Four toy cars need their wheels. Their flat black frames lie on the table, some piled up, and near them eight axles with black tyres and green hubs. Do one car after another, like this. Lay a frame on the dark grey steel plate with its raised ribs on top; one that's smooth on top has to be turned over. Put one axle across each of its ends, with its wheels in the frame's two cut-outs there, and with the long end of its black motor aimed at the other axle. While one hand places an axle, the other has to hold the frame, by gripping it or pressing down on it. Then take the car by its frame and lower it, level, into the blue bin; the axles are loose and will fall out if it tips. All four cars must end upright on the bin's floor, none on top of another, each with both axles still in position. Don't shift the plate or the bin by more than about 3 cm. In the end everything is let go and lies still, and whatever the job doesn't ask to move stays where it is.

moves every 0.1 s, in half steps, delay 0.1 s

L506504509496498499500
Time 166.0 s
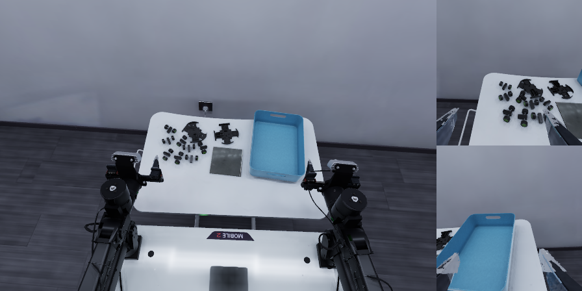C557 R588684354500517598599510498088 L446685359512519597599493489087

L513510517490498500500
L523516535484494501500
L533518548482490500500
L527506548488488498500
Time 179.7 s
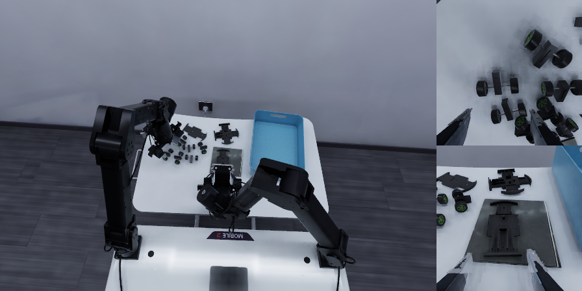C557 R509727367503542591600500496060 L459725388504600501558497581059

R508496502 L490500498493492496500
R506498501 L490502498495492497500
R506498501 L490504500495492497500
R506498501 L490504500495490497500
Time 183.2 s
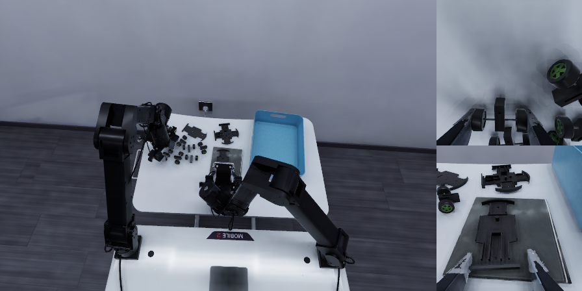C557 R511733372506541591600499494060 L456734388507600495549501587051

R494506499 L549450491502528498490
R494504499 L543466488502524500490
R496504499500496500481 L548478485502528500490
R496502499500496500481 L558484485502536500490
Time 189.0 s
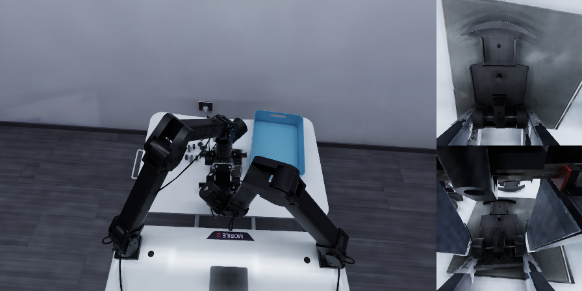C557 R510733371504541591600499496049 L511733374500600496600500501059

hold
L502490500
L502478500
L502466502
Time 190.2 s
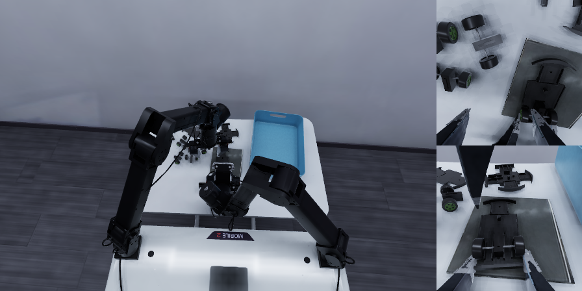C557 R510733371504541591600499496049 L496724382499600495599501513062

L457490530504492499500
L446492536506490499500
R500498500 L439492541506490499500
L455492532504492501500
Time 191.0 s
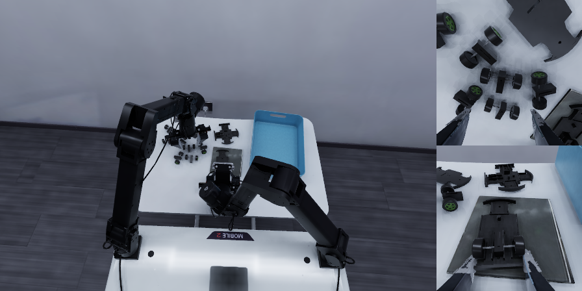C557 R510733371504542591600499496049 L476723394499600498596501528062

L455500530504492501500
L450500535504490501500
L445502538504490501500
L462500525502494500500
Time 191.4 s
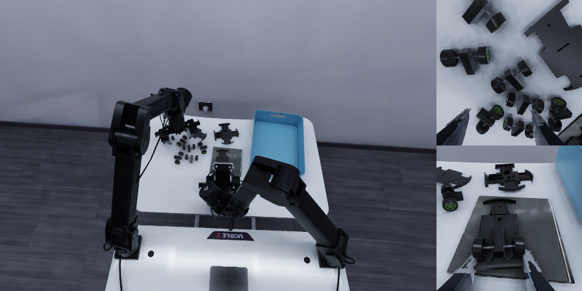C557 R510733371504542591600499496049 L466724400499600500594501535062

L472500519502496500500
L474500517502496500500
L472502519
L474500517502496500500
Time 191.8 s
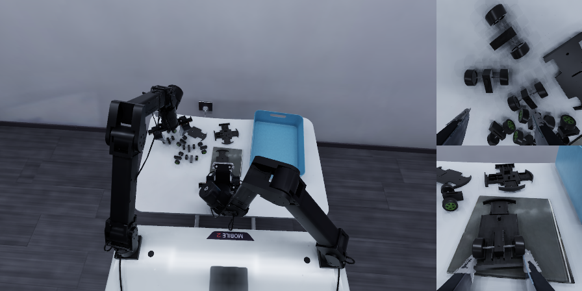C557 R510733371504542591600499496049 L460725403498600500592501539062

L481500514
L485500511500498500500
L487502512
L488502510502498500500
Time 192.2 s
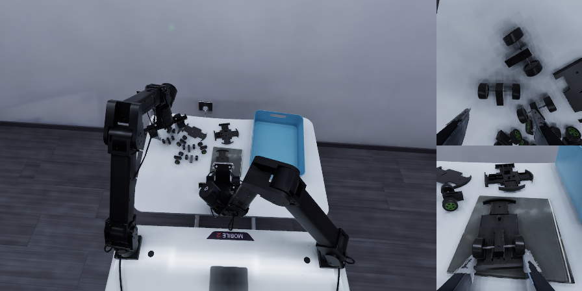C557 R510733371504542591600499496049 L456726406498600501591502542062

L491500506
L494502507
L497506505
L497506505
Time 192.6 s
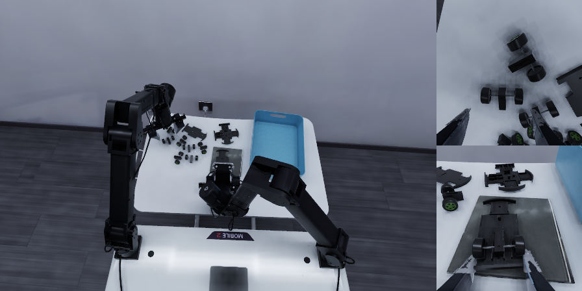C557 R510733371504542591600499496049 L455726406498600501590501543062

L497504505
L499502504
hold
L501498504
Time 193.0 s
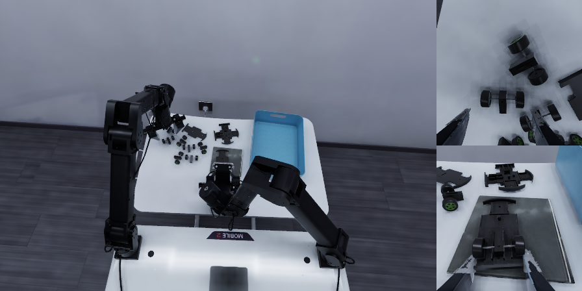C557 R510733371504542591600499496049 L454727407498600501590501543062

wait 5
L498512502
L498524502
L498532500
L498534500
L498524502
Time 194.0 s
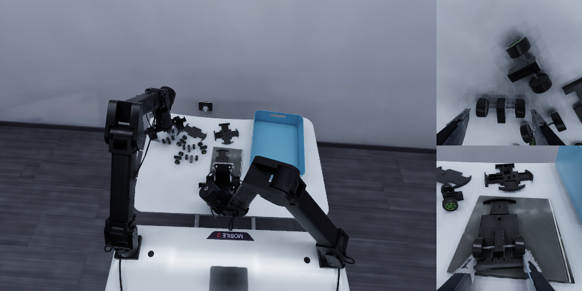C557 R510733371504542591600499496049 L454731407498600501591501542062

L498518502
L498510502
L498506500
L498504500500500500480
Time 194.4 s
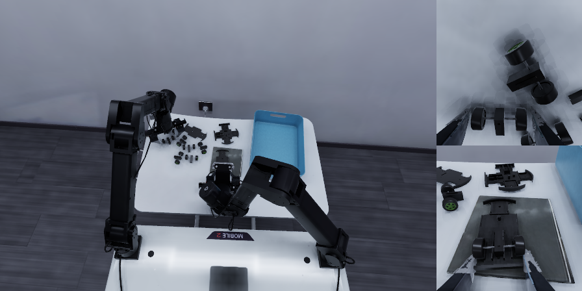C557 R510733371504542591600499496049 L454734407498600502591501542062

L498502500500500500480
L498500500500500500489
L500500498498500500492
L500484498498500500492
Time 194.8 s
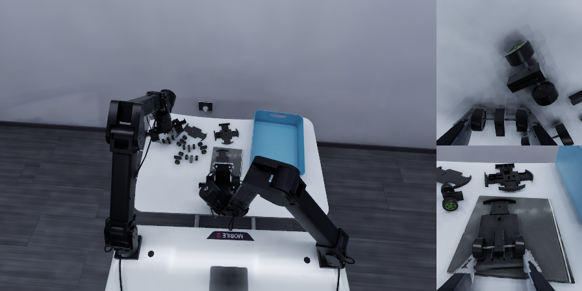C557 R510733371504542591600499496049 L454735407498600502591501542051

L500470498498500500492
L529448489498506498490
L557430483498512498490
L574444478496514497490
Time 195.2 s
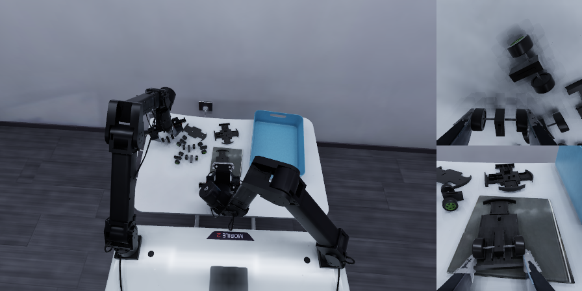C557 R510733371504542591600499496049 L456729406498600500591502541051

L581470474495516497490
L575486472493514496490
L548490483496508497490
L548496483496508497490
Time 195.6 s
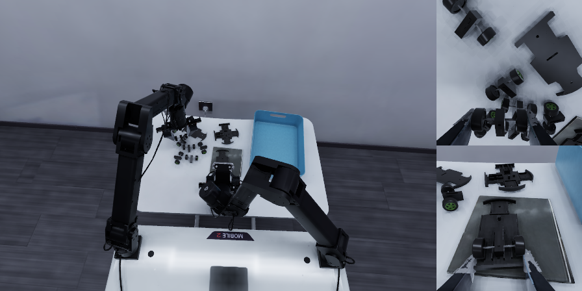C557 R510733371504542591600499496049 L470723402499600498595501530051

L559502479495512497490
L572502476493514496490
L555500481495510497490
L551502480495510497490
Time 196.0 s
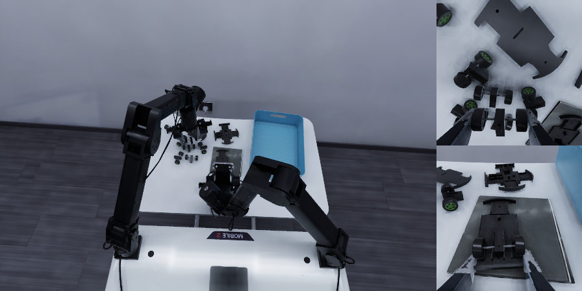C557 R510733371504542591600499496049 L481724399500600496598501522051

L557504479494512499490
L570506475494514499490
L555502479495510497490
L551504480495508497490
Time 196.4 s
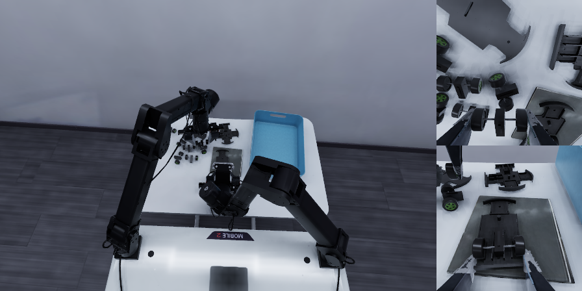C557 R510733371504542591600499496049 L492724396500600494599500513051

L555506481494510499490
L559508479494512499490
L543504480496508499490
L530504484496506499490
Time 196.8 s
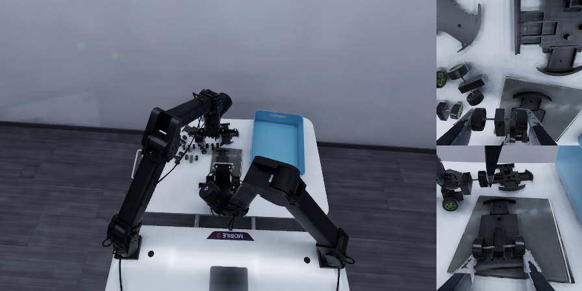C557 R510733371504542591600499496049 L502726393501600492600500506051

L529504489496504499490
L529508489496504499490
L525506487494504499490
L523506486496504497490
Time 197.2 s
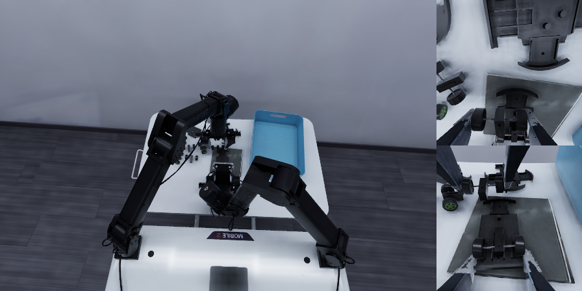C557 R510733371504542591600499496049 L507727392500600491600500502051

L514508491
L511510494498502500490
L513510495
L509512494
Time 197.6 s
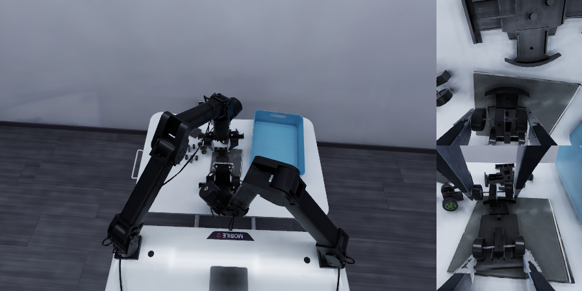C557 R510733371504542591600499496049 L509729391501600490600499501051

L505512495
L502508498
L500506498
L500504498
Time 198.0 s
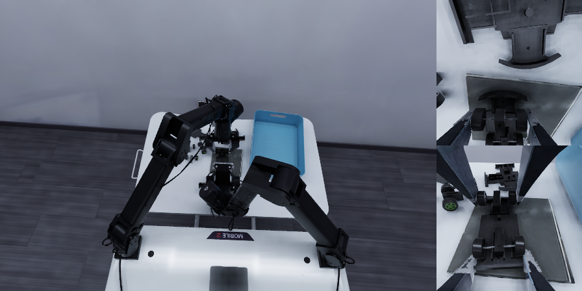C557 R510733371504542591600499496049 L510731390500599490600500500051

hold
hold
hold
hold
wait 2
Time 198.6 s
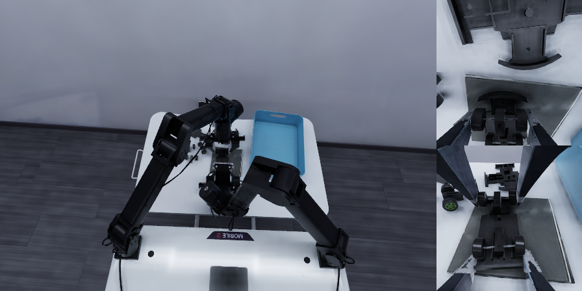C557 R510733371504542591600499496049 L510731390501599490600499500051

hold
L500504498
L500508500
L500510500
L502508500
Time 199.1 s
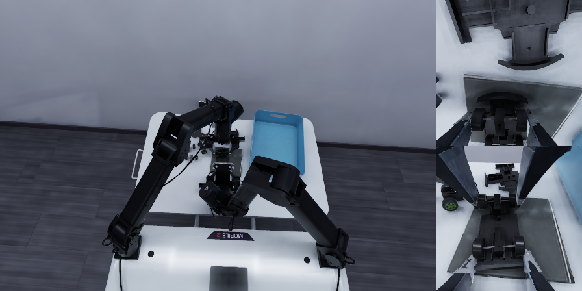C557 R510733371504542591600499496049 L510732390500599489600500500051

L502504502
hold
L502500502500500498516
L502500502500500498516
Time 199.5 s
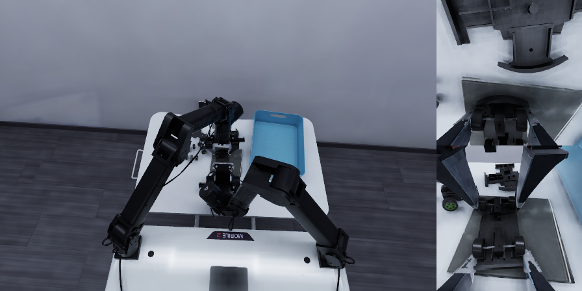C557 R510733371504542591600499496049 L510733390501599489600500500052

L502500500500502500511
hold
L500490502
L499478504
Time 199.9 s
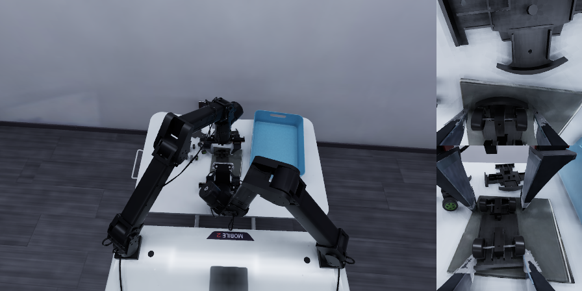C557 R510733371504542591600499496049 L510733390501599489600499501065

L499466504
L499458506
L478450520510498500500
L459446532520498500500
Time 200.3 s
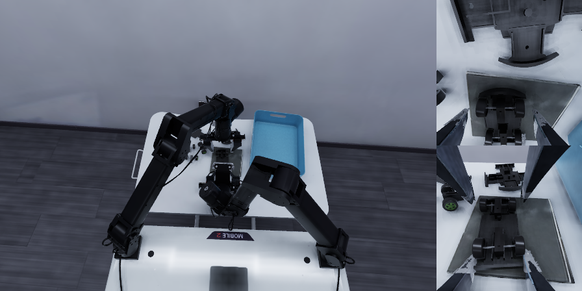C557 R510733371504542591600499496049 L510729390501599489600500501065

L453448539524498501500
R502500500500500500519 L445456552528496502495
R500500500500500500519 L443464550530496502495
R500500502500500500512 L441466551532498502500
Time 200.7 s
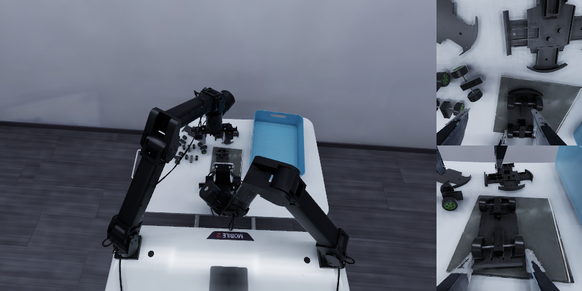C557 R510733371504542591600498496061 L501721396500600501600500504062

L463472541524500501500
L463474541524498501500
L450474543526498501500
L441468551532496502500
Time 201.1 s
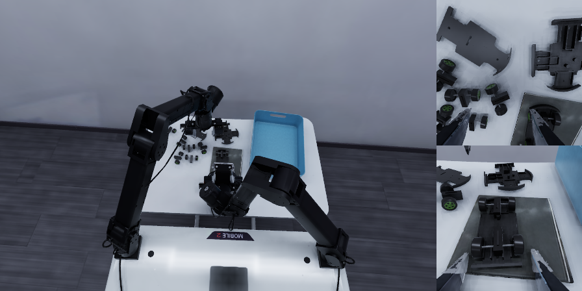C557 R510733371504542591600498496067 L491718402499599516600500506061

L459472543524498503500
R498488498 L459474543524498503500
R499478494498500502500 L450474543528498502500
R500474492 L450470545530498502500
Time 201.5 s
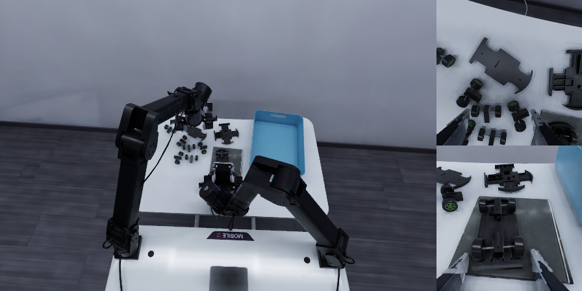C557 R510732371504542591600498496067 L482715408497596527600500508061

R500478500482500500500 L447468550530496502500
R500482508465498499500 L449472549530498504500
R499488514457498501500 L459478541526498503500
R503500515453498499500 L468480536522498502500
